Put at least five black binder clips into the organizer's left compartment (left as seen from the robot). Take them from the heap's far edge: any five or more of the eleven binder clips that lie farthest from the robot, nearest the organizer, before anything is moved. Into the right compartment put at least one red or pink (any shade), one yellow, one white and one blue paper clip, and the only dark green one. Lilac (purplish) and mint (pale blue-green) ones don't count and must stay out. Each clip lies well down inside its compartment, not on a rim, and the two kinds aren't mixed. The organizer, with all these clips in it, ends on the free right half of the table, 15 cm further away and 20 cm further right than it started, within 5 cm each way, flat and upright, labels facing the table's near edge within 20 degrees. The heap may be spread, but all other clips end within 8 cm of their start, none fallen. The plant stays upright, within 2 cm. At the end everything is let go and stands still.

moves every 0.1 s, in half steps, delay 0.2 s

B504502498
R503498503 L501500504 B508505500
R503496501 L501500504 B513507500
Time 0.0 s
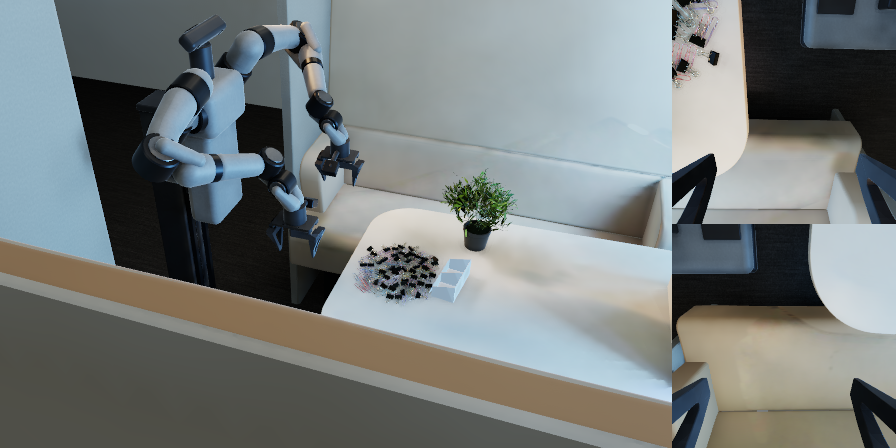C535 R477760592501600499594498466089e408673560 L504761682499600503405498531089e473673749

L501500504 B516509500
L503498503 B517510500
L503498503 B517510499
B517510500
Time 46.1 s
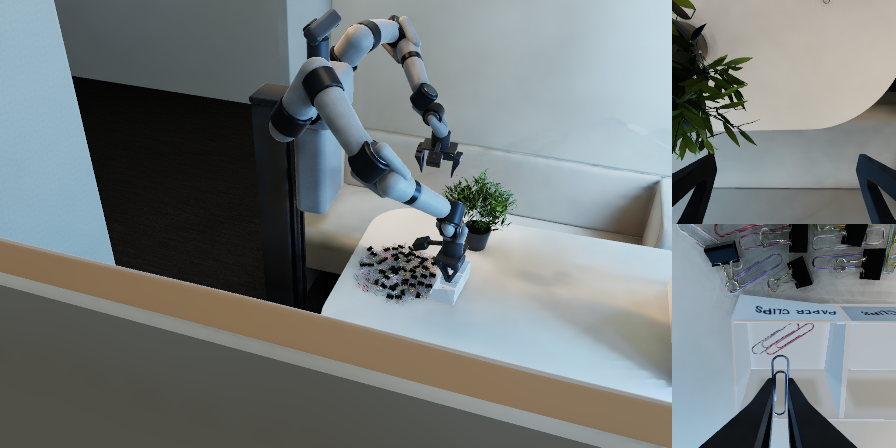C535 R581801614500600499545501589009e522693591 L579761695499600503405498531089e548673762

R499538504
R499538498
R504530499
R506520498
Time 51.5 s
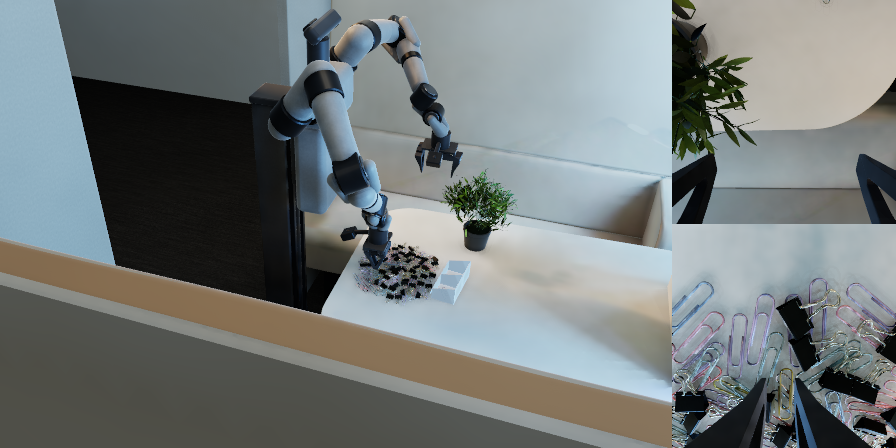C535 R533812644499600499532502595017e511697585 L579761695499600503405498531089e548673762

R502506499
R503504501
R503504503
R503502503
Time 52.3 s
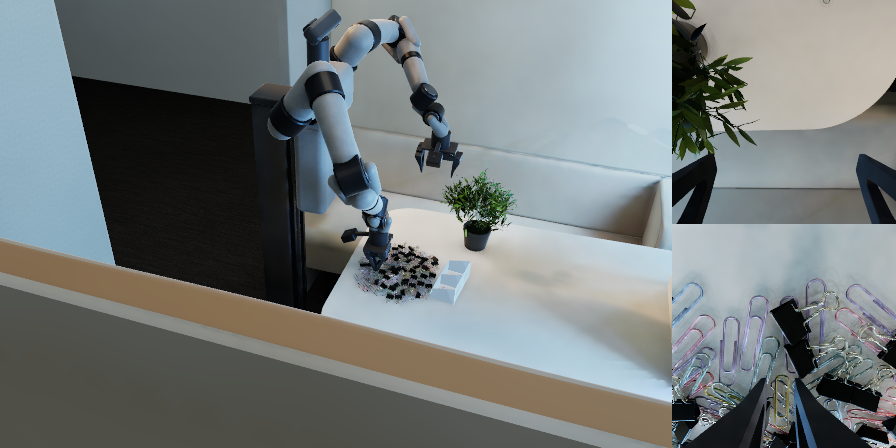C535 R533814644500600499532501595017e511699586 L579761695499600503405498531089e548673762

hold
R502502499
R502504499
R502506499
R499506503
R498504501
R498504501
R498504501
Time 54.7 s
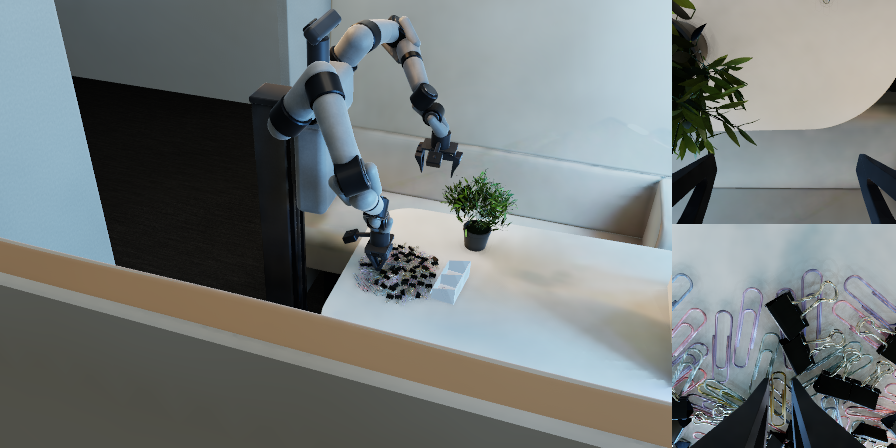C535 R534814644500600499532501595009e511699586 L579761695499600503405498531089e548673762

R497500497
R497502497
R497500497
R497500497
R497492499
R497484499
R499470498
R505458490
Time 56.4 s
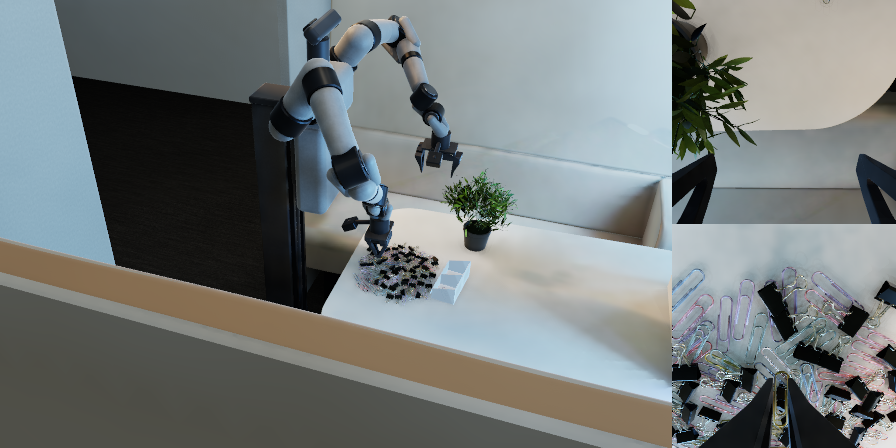C535 R533804646501600501531499595009e510692584 L579761695499600503405498531089e548673762

R501498496
hold
hold
hold
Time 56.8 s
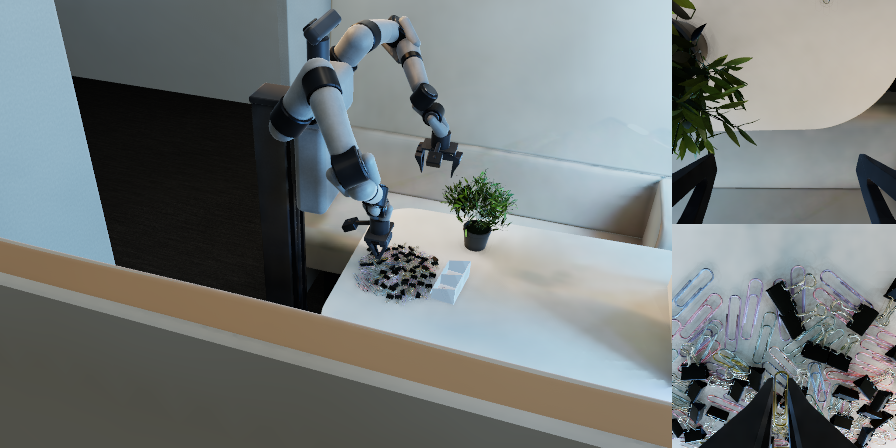C535 R533804645501600500532500595009e510692584 L579761695499600503405498531089e548673762

hold
R507498495500490500500
R516498490500480500500
R538496480500474500500
R558490479501472497500
R574486480502474495500
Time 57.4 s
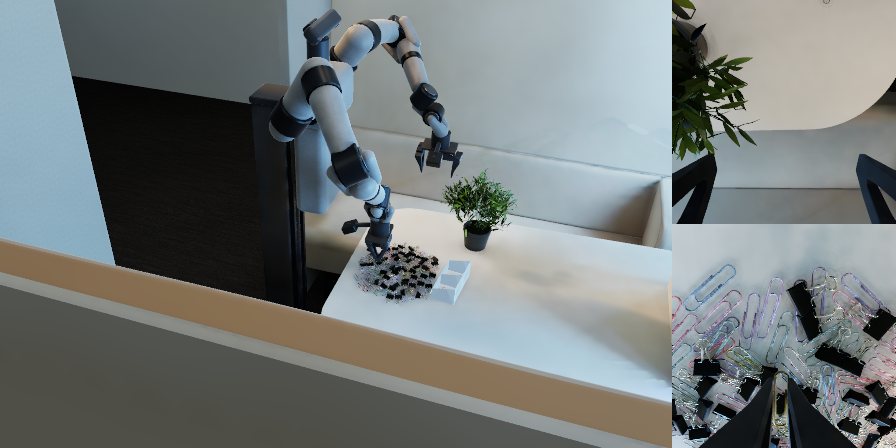C535 R534804640497600498523502597009e511690584 L579761695499600503405498531089e548673762

R572486483505476496500
R566488483503478497500
R566488483501478496500
R567490485503478497500
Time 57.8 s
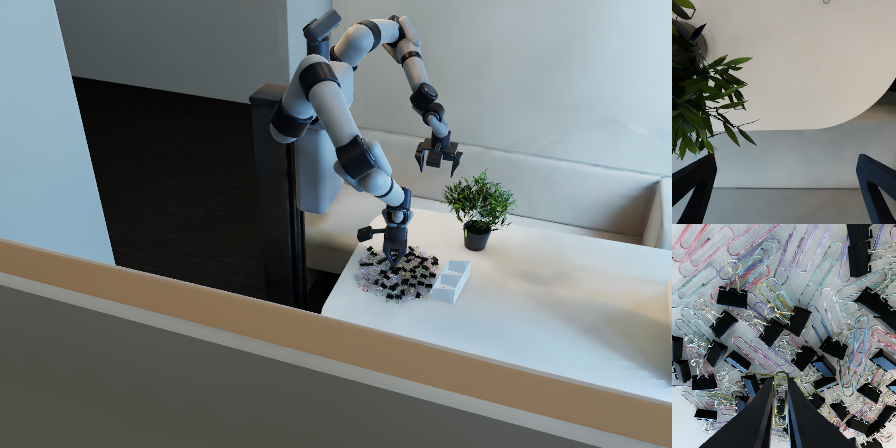C535 R548802631498600499508502600009e515686586 L579761695499600503405498531089e548673762

R572490483503478497500
R549492495501484497500
R548496498501484497500
R555498493504480499500
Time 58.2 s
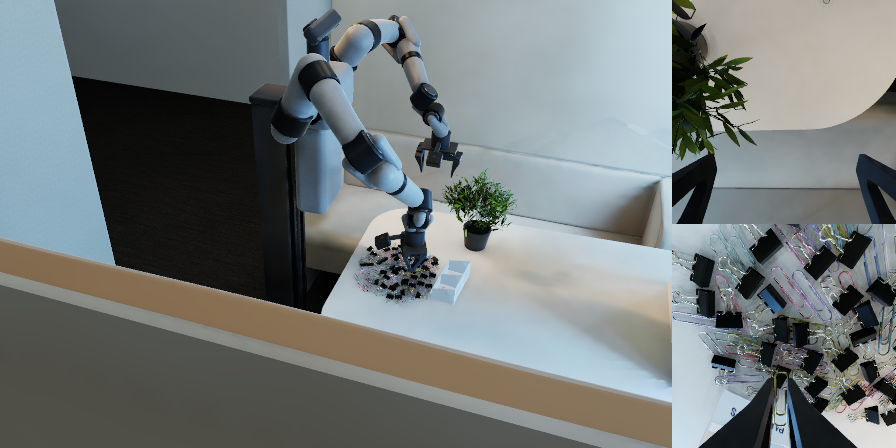C535 R559801625499600498498502600009e519685589 L579761695499600503405498531089e548673762

R574498480501480497500
R545498501502484499500
R544500506504482499500
R554502496504474501500
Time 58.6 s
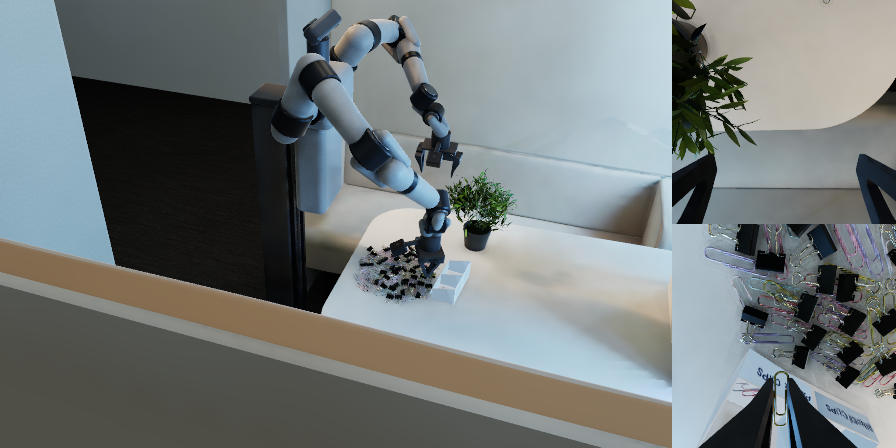C535 R569800618500600498489502599009e524685593 L579761695499600503405498531089e548673762

R554502492501480497500
R537512508502478499500
R527526518505472502500
R519532517503480501500
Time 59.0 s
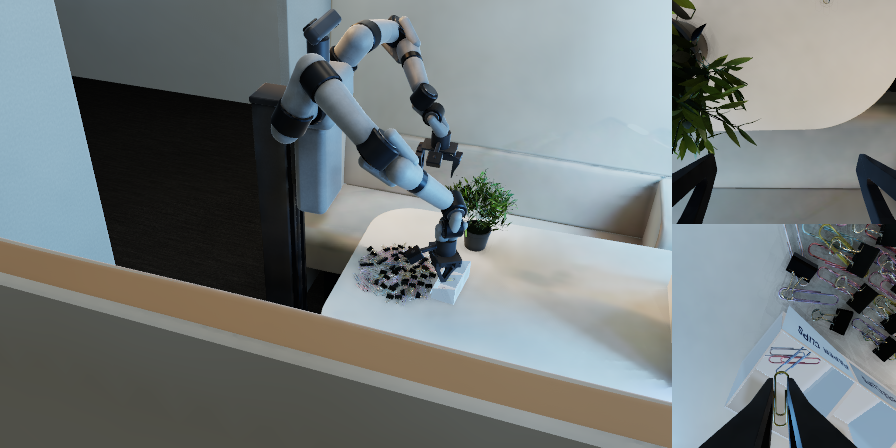C535 R578801613501600498476502597009e528688597 L579761695499600503405498531089e548673762

R507532527503490501500
R503530533504494501500
R504526528
R507518525
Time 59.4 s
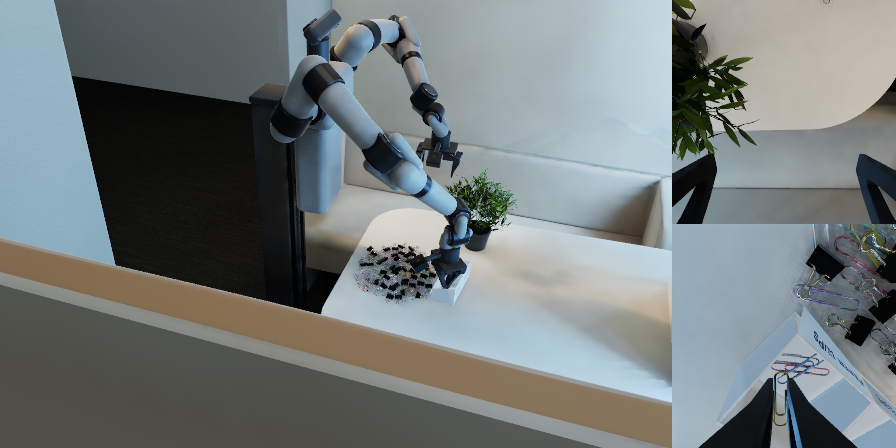C535 R578807612499600498471502596009e530692600 L579761695499600503405498531089e548673762

R507512525
R507506527504496499507
R507504527504496499507
R509502526502496499505
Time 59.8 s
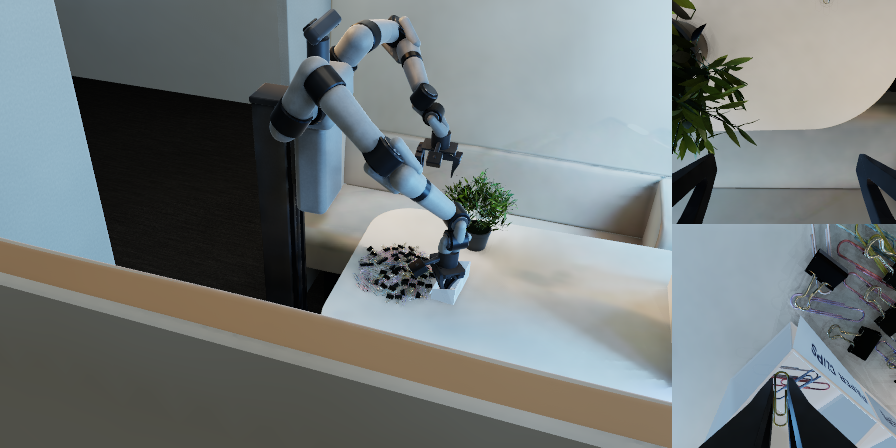C535 R578809612499600498471501596012e530694601 L579761695499600503405498531089e548673762

R509502526
R507500525
R507500525504496499500
R504494518
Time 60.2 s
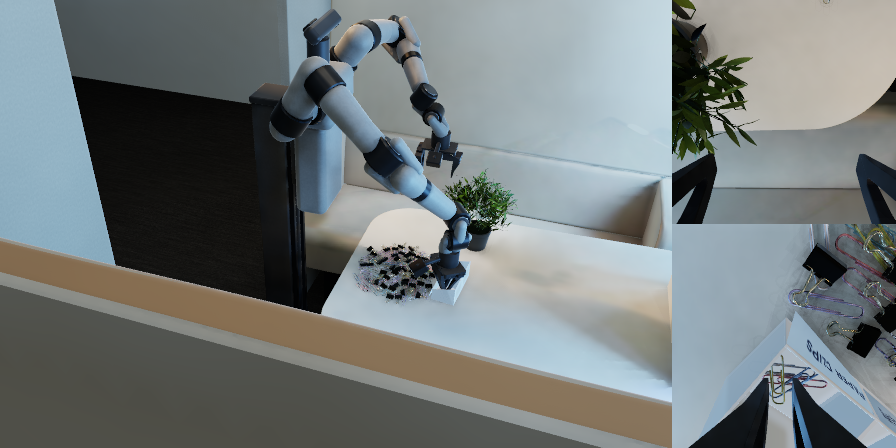C535 R579809613499600498471501596015e531695602 L579761695499600503405498531089e548673762

R502486512
R502474506
R501466497
R491462499497504499500
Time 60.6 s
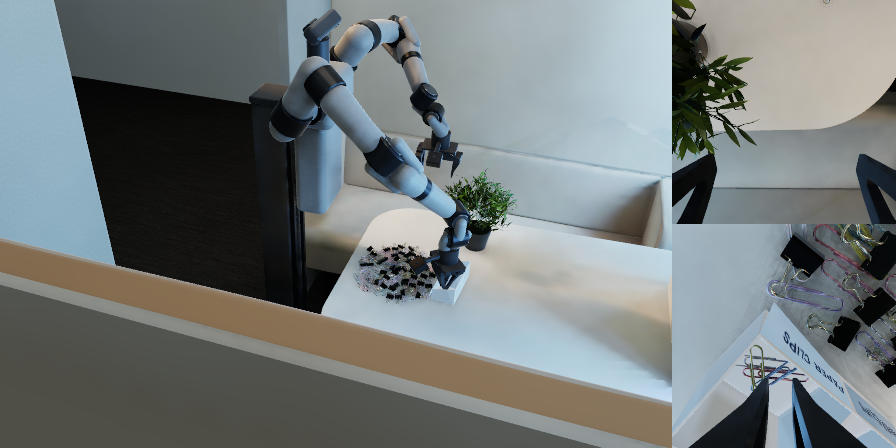C535 R580806619500600502468498595015e530693601 L579761695499600503405498531089e548673762

R476466498496510499500
R458478513496512501500
R452488525496510501500
R459496521498508501500
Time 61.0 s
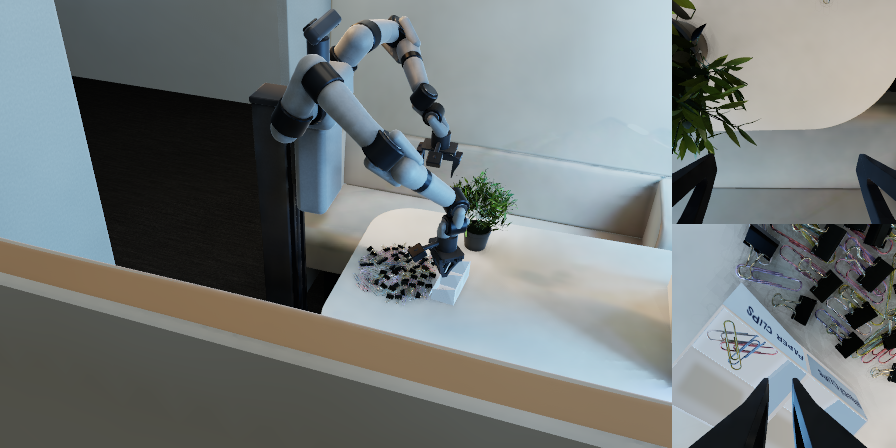C535 R575801625500600501472499596015e529689599 L579761695499600503405498531089e548673762

R461498522498508501500
R455498524498510501500
R447498536499508503500
R465498516499506503500
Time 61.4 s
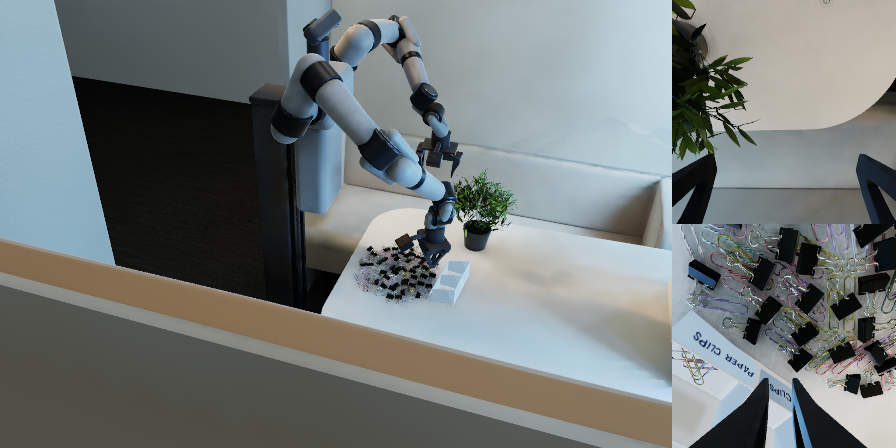C535 R567800635500600501475499597015e527687596 L579761695499600503405498531089e548673762

R467500516498508501500
R460502525497510499500
R444504539499508503500
R456512530499510503500
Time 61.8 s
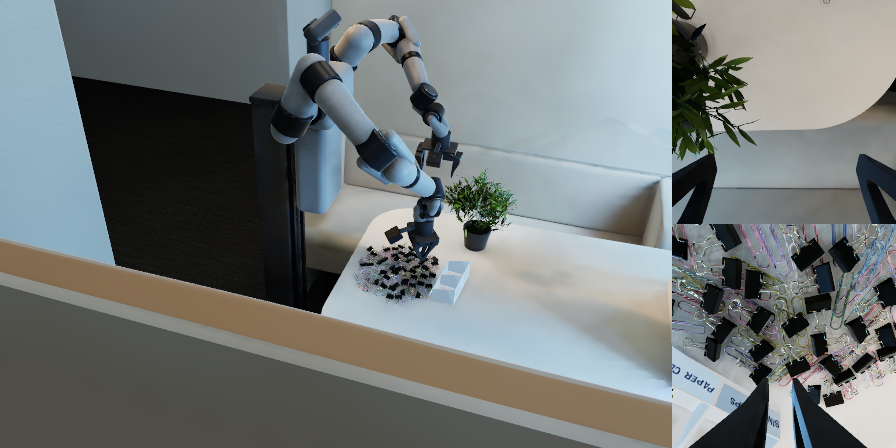C535 R560800643501600501478500597015e525688595 L579761695499600503405498531089e548673762

R462522518499510503500
R466522512499508503500
R477522506499506503500
R489524498
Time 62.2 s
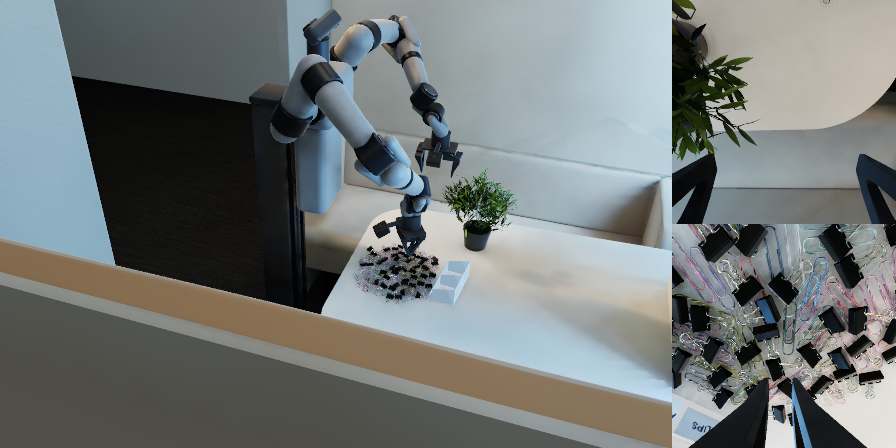C535 R555803648501600501482500598015e525690595 L579761695499600503405498531089e548673762

R492526494
R494522496
R495516504
R497512503
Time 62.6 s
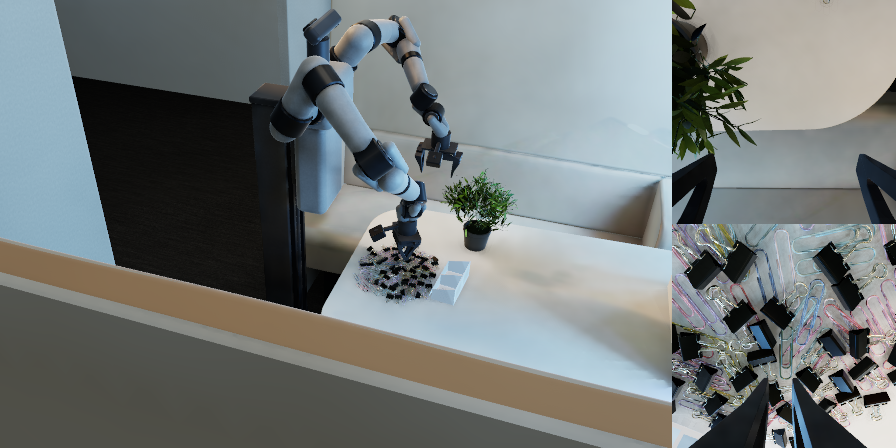C535 R553807647500600500485500599015e524693595 L579761695499600503405498531089e548673762

R496512501
R498512501
R499512503
R499512503
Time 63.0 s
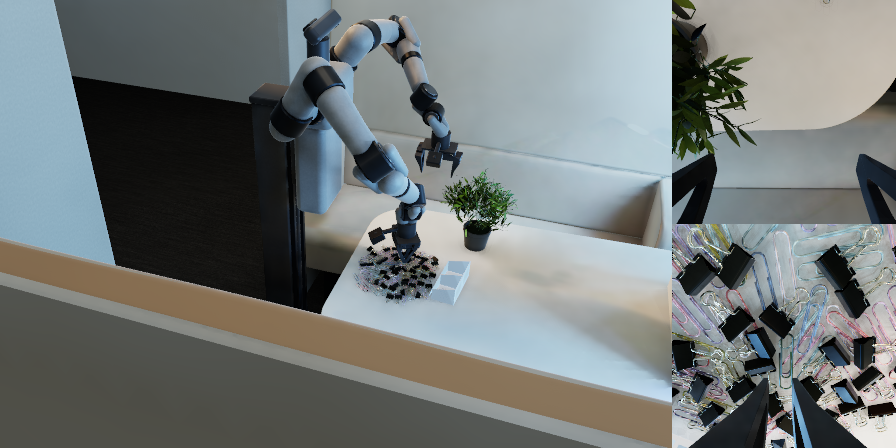C535 R553809647500600499485501599015e524695595 L579761695499600503405498531089e548673762

R497508503
R497504503
hold
hold
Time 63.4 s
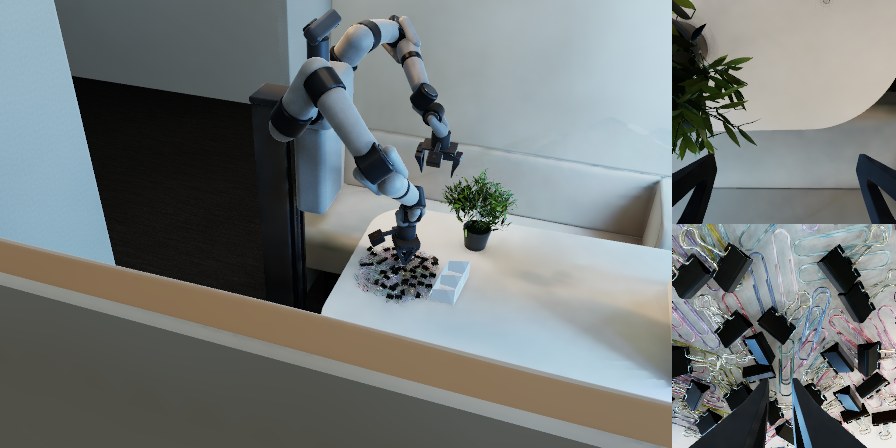C535 R553810647500600499485501599015e525696596 L579761695499600503405498531089e548673762

R497506503500500500493
R498508505500502500493
R498506505
R499506503
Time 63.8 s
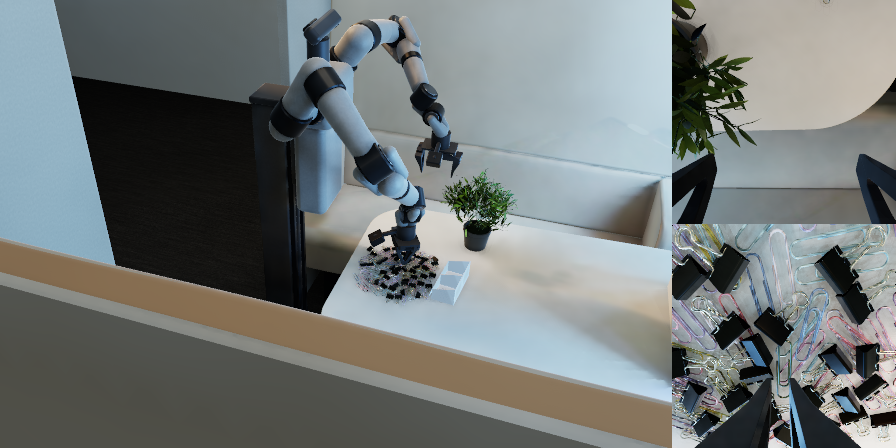C535 R553811648500600500485500599005e525697596 L579761695499600503405498531089e548673762

R500510500
R499508498
R498506501
R498504501
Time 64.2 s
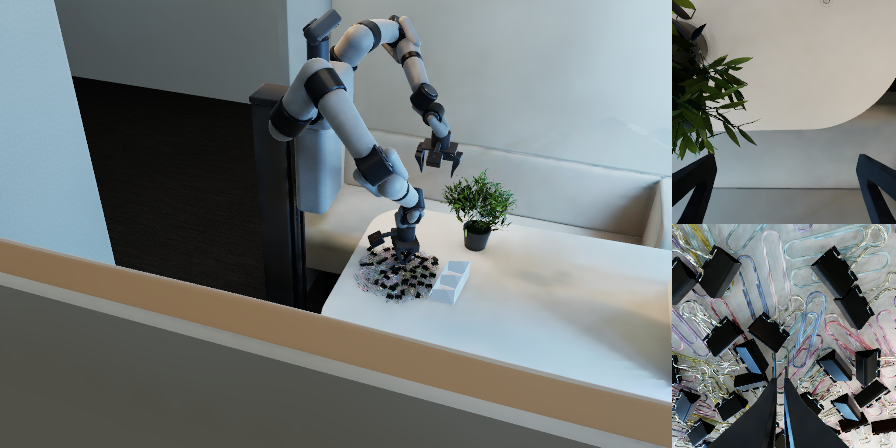C535 R552813648500600499485501599005e525698596 L579761695499600503405498531089e548673762

hold
hold
R500500500500500500511
R500500500500500500511
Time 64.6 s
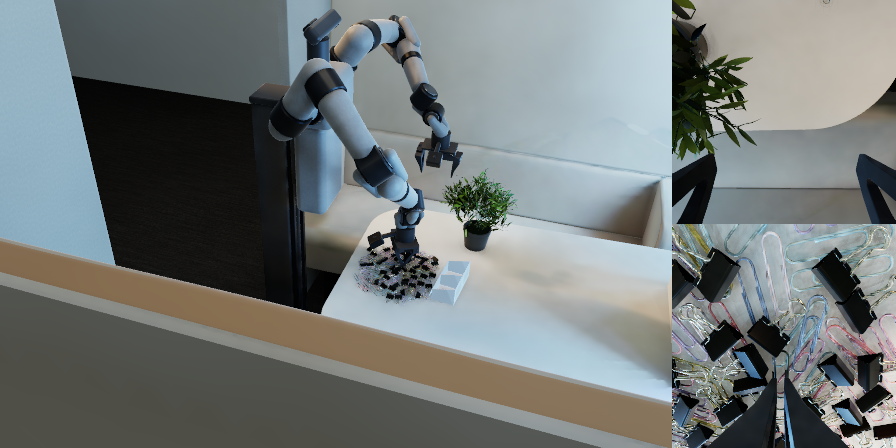C535 R552813648500600499485501599005e525698597 L579761695499600503405498531089e548673762

R500500500500500500507
hold
hold
hold
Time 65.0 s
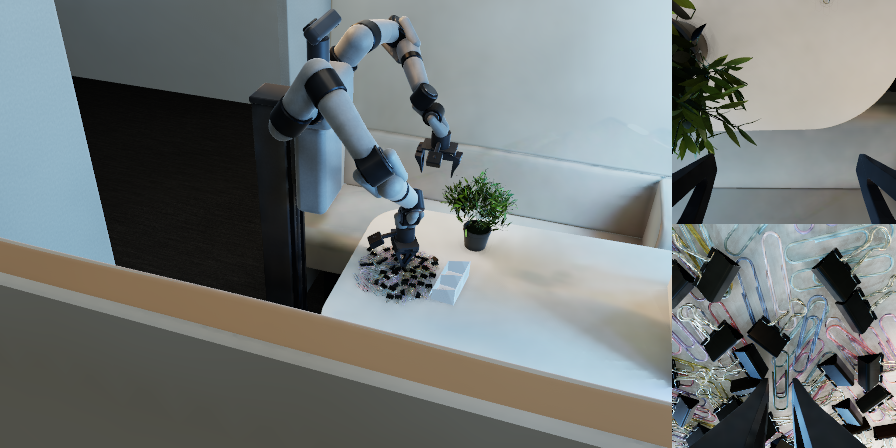C535 R552813648500600499485501599015e525698597 L579761695499600503405498531089e548673762

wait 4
R500502500
R500504500
R500506500
R499508503
R499504503
hold
hold
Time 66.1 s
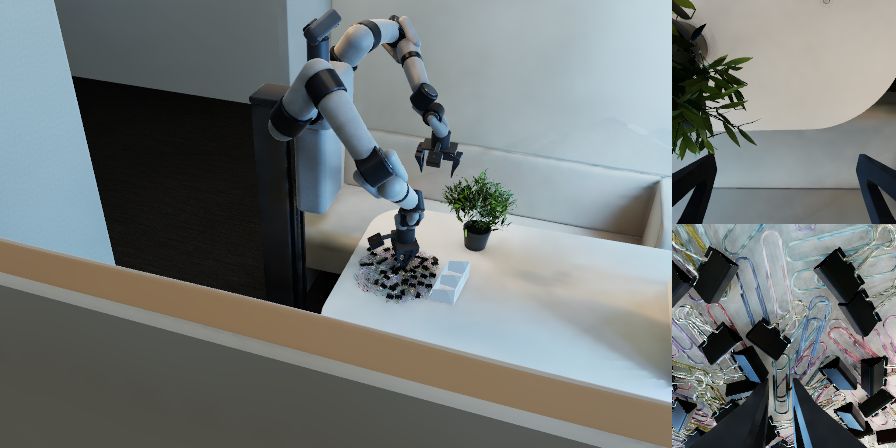C535 R552814648500600499485501599015e525699597 L579761695499600503405498531089e548673762

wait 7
R499498498
R499500498500498500494
R499498498500498500494
hold
hold
R501500496
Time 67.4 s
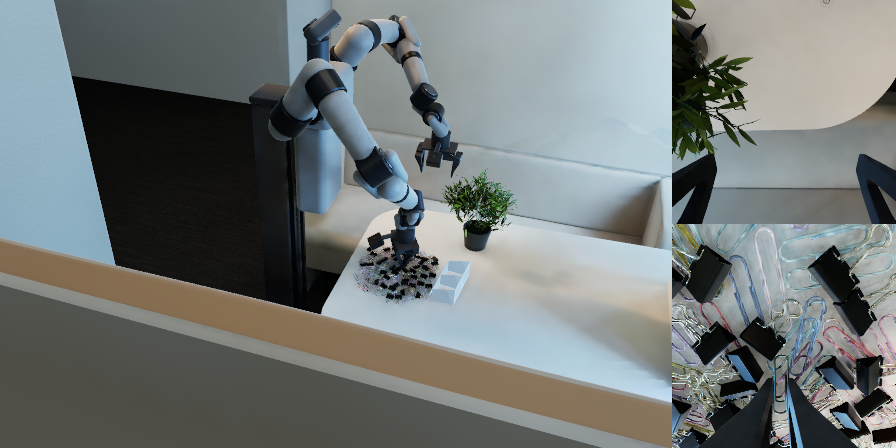C535 R552814649500600500485500599009e525699597 L579761695499600503405498531089e548673762

hold
R501500496
R501500496
R501492496
R501484496
R501468496
R501456491
R505452485
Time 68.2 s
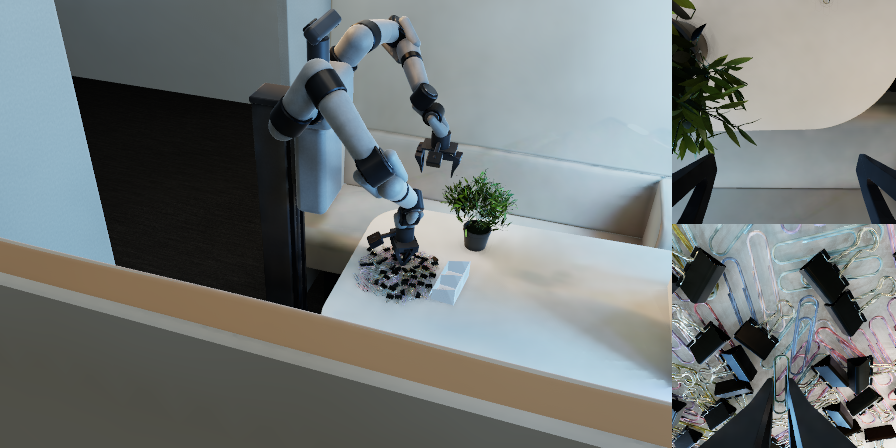C535 R552812651500600501483499599009e525698597 L579761695499600503405498531089e548673762

R505456473496506501500
R504472475496504501500
R506486481
R504494482
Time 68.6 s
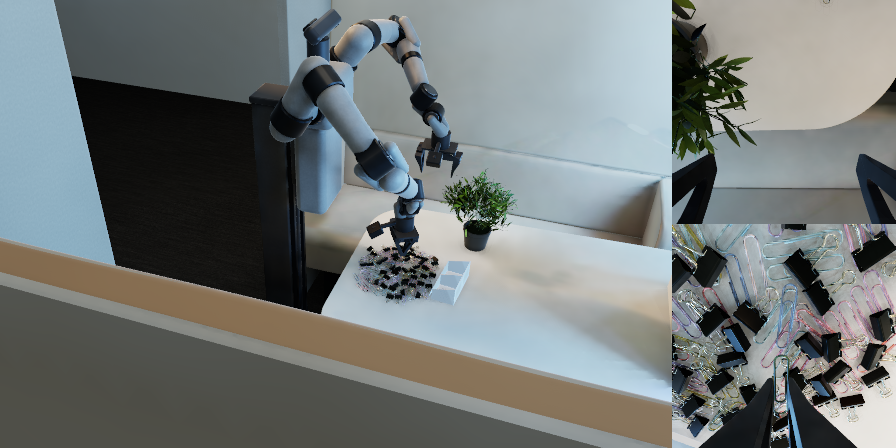C535 R552805651500600501483499598009e525693595 L579761695499600503405498531089e548673762

R505494483
R505494483
R504496488
R502498493
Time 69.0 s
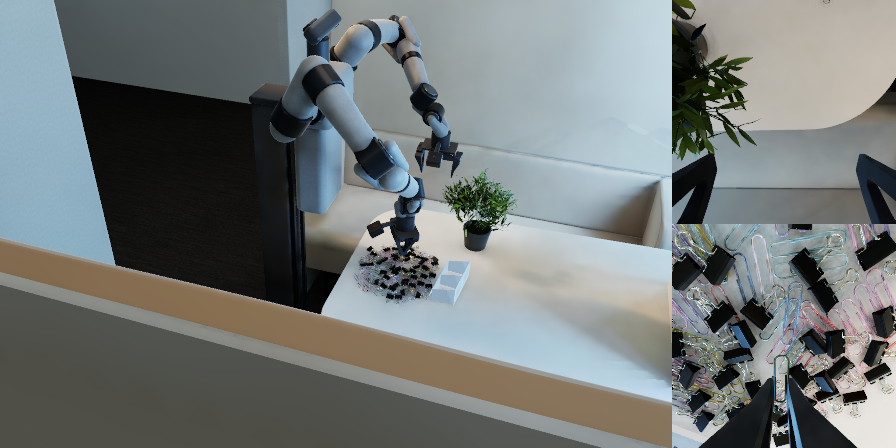C535 R552804650500600500484500599009e525692595 L579761695499600503405498531089e548673762

hold
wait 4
R504498494500490500500
R511496488500480500500
R531492472499474498500
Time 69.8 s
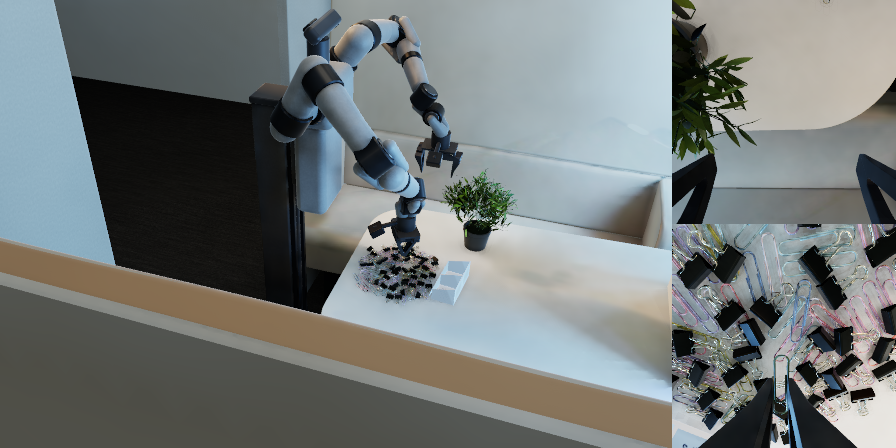C535 R552804648499600500480500598009e525691595 L579761695499600503405498531089e548673762

R544488463499472498500
R555484464501474496500
R557484469502476495500
R551486469501480497500
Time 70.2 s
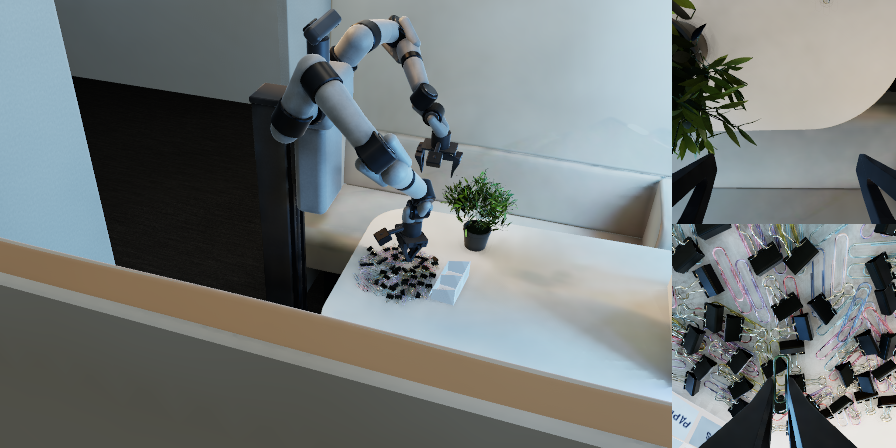C535 R558802639499600499467501594009e526688595 L579761695499600503405498531089e548673762

R550492468502480499500
R555496468502478499500
R556498466501478497500
R536496487501486497500
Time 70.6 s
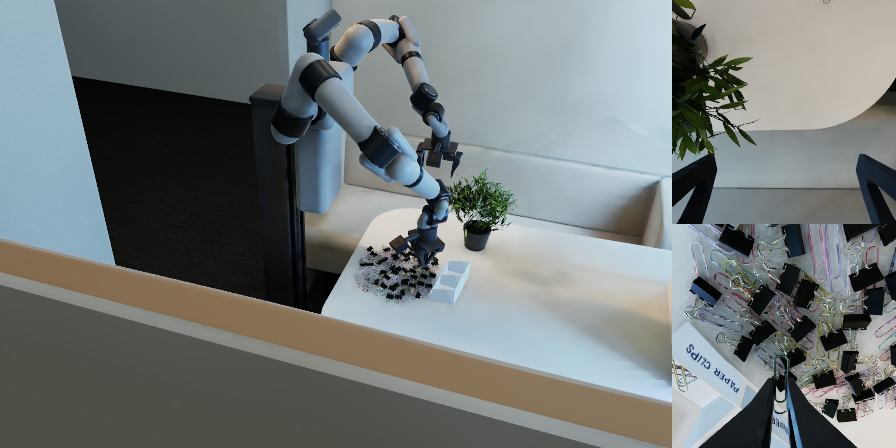C535 R569801627499600499455500589009e528686598 L579761695499600503405498531089e548673762

R536498487502484499500
R545502478502476499500
R541502477499480498500
R525514493500478500500
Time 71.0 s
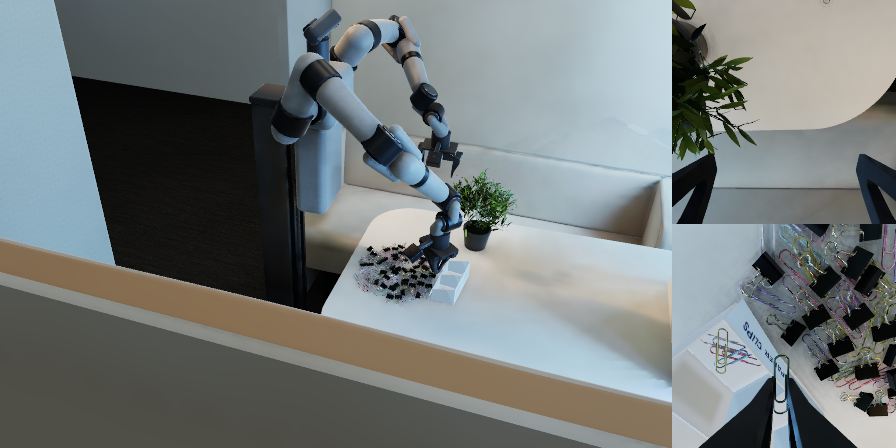C535 R576800619500600499447501585009e530686600 L579761695499600503405498531089e548673762

R523526505503470501500
R517532511502480499500
R504534522503490501500
R500532525503494501500
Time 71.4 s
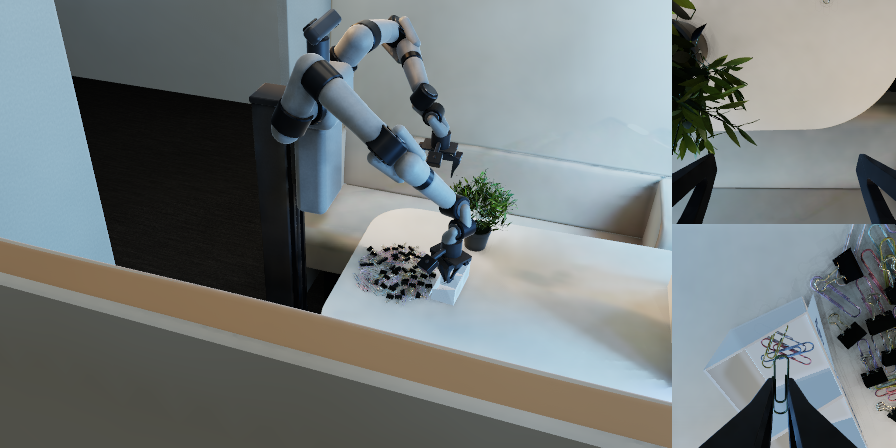C535 R581803613500600498438502578009e532689604 L579761695499600503405498531089e548673762

R502530523502494499500
R502522523502494499500
R502516523503494501500
R504508524502494499507
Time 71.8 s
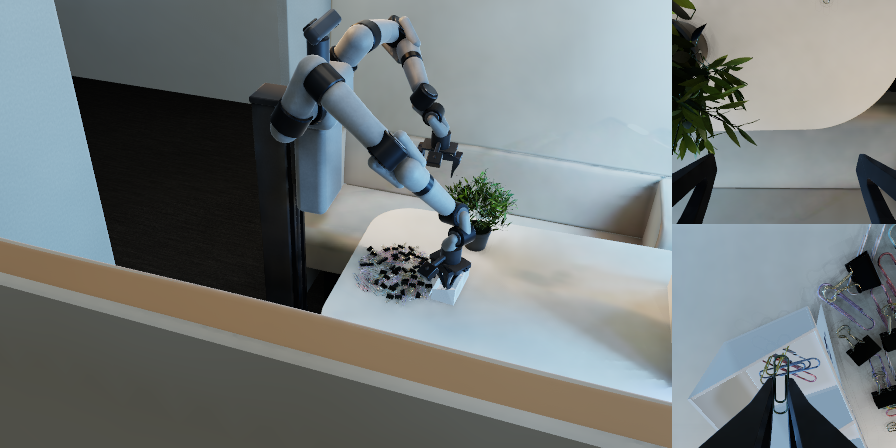C535 R580808614500600498438501578009e533693606 L579761695499600503405498531089e548673762

R504504524504494499507
R504502524504494499505
R503502520
R502504518
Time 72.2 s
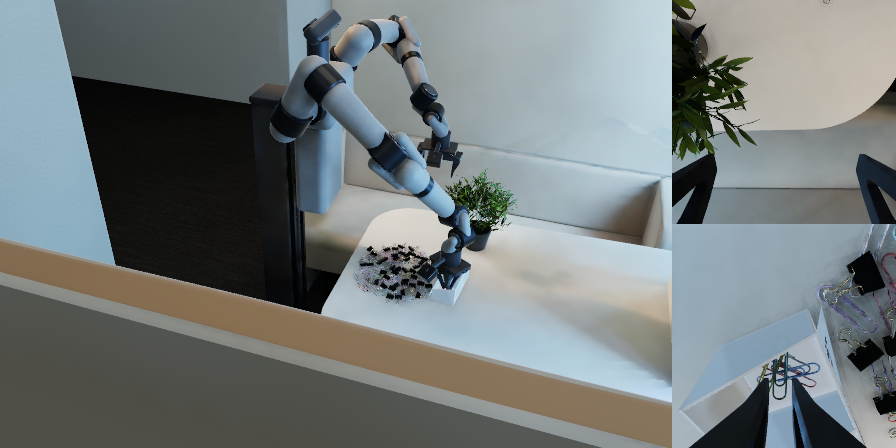C535 R580809614500600499437501578015e533694606 L579761695499600503405498531089e548673762

R502502518
R500494513
R499486504
R499476498
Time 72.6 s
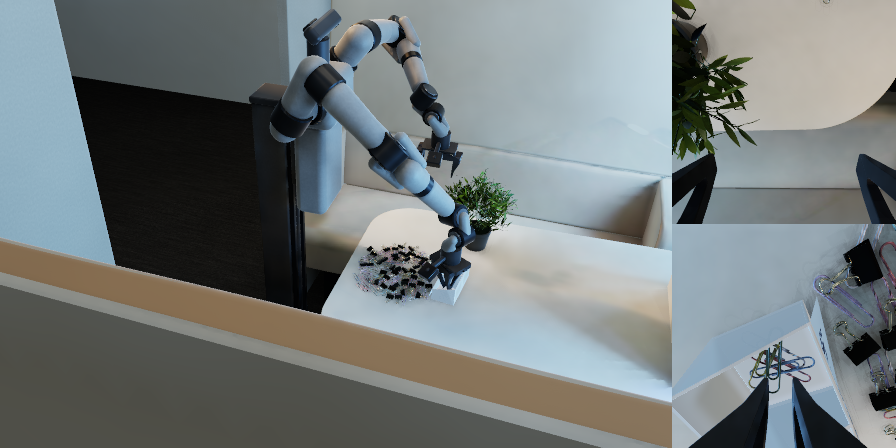C535 R580809618500600500435500576015e533693607 L579761695499600503405498531089e548673762

R502466489
R498462494498494501513
R490464491496484501513
R483476512496478499507
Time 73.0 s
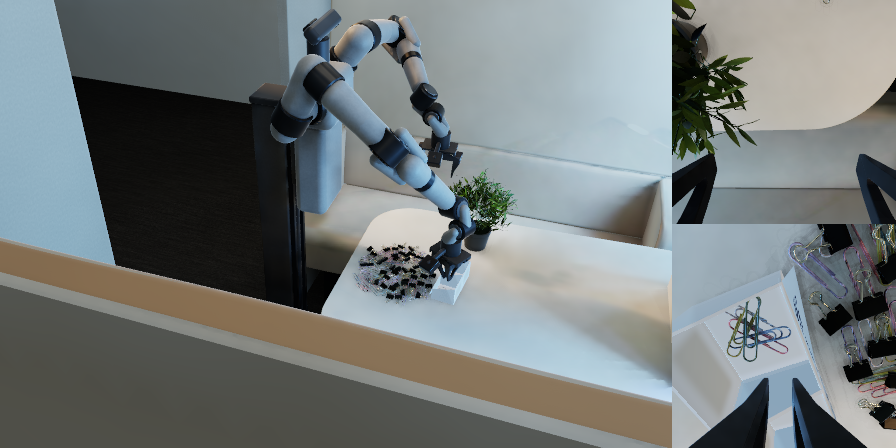C535 R581803622500600502430499571023e534690607 L579761695499600503405498531089e548673762

R482484534497478499500
R478494546497478499500e509480520
R482498546497478499500e513484525
R494496544499486498500
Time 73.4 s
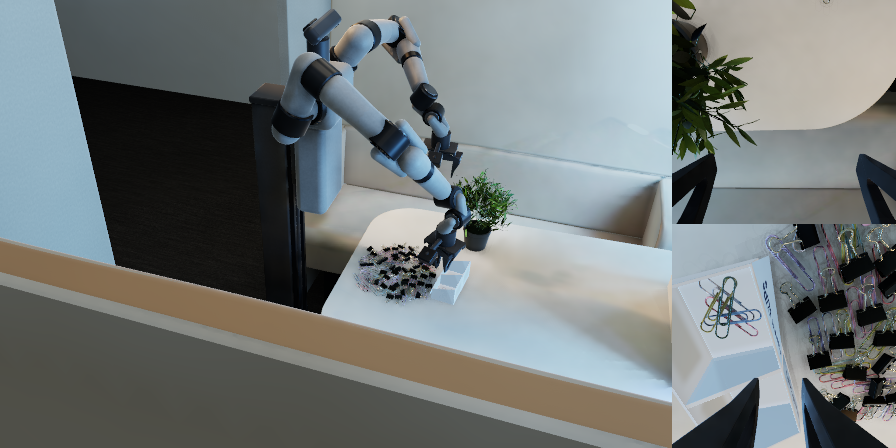C535 R575801628499600499420499560027e534686608 L579761695499600503405498531089e548673762

R500508542501482497500
R498520524499480498500
R497518516500484500500
R496520512
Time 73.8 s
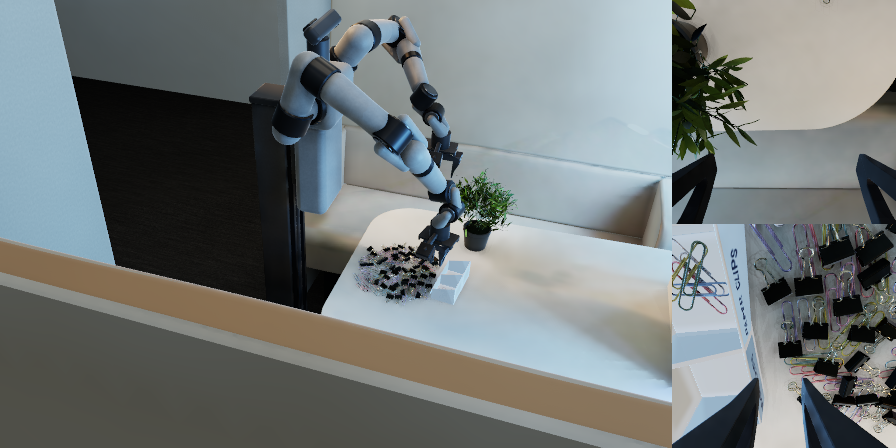C535 R575803635501600499413501550027e536686611 L579761695499600503405498531089e548673762

R501520504
R500520500
R499518503e505508513
R501514502e505504515
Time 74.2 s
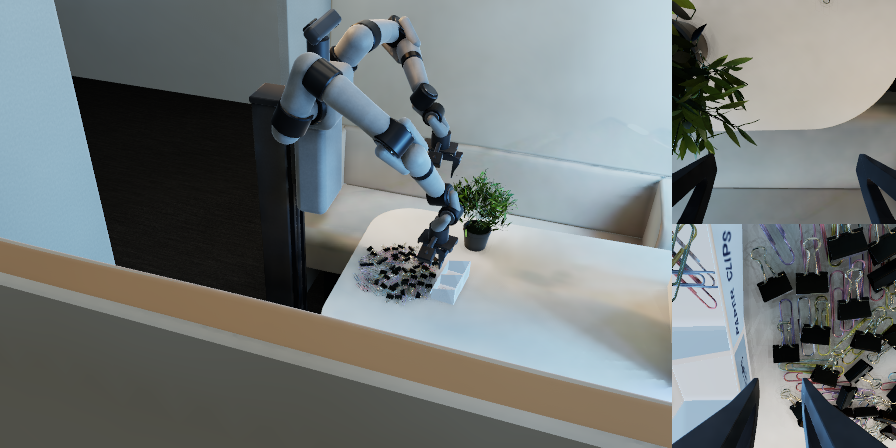C535 R574807636500600499412500547027e537689613 L579761695499600503405498531089e548673762

R499508504
R502508506
R499512503
R499512503
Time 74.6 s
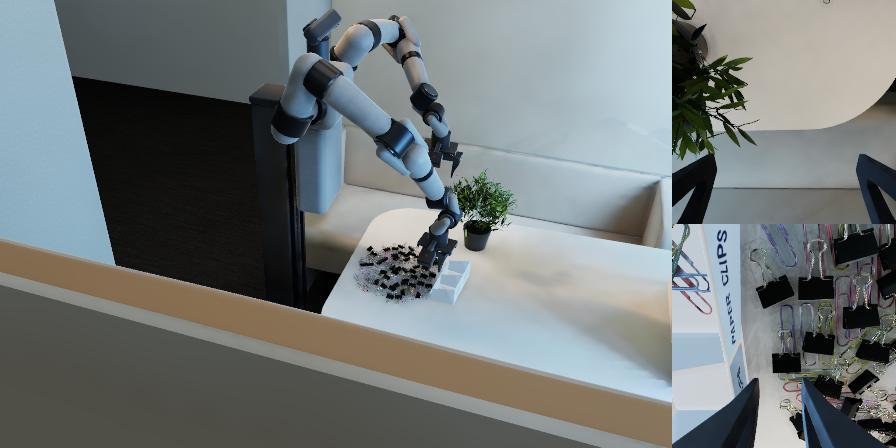C535 R575809636500600499412501547027e537690615 L579761695499600503405498531089e548673762

R499508503
hold
hold
hold
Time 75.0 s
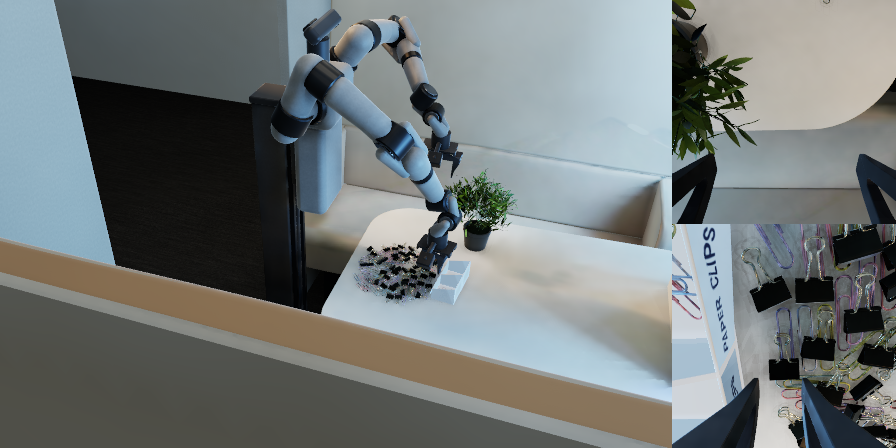C535 R574811636500600500412500547027e537692615 L579761695499600503405498531089e548673762

hold
R498502501500504500500
R497504503500510500500
R497508503500508500500
R499510498
R501510496
R500510500
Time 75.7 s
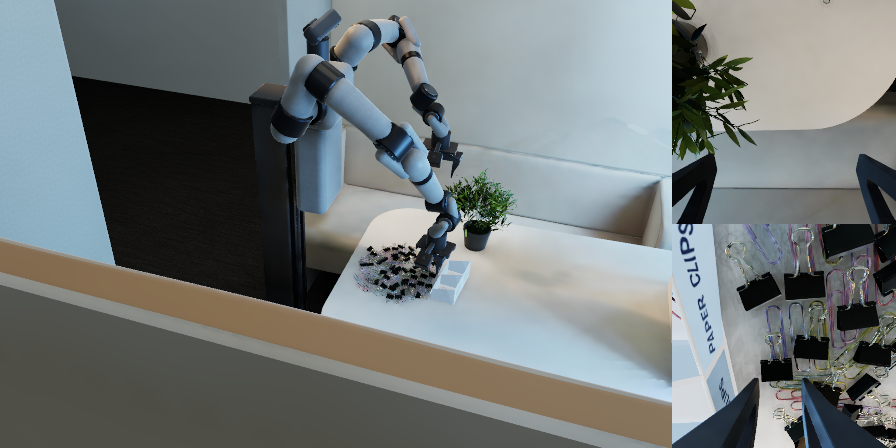C535 R573812637499600500414499550027e537693615 L579761695499600503405498531089e548673762

R501506504
hold
R504500499499500498487
R503500497499500498487
